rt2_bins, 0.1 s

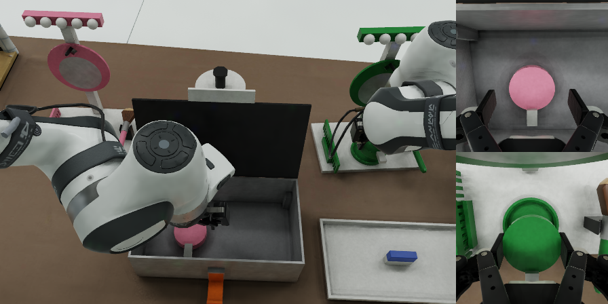R 588 -284 52, 18 0 -98, 13 -99 3, 65. L 359 96 51, 19 1 -98, 5 -100 0, 88. Camera 36 4 733, 59 4 -81, 9 -100 1

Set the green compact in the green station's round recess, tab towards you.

0 129 128 127 128 128 128 185 128 128 128 128 128 128 0
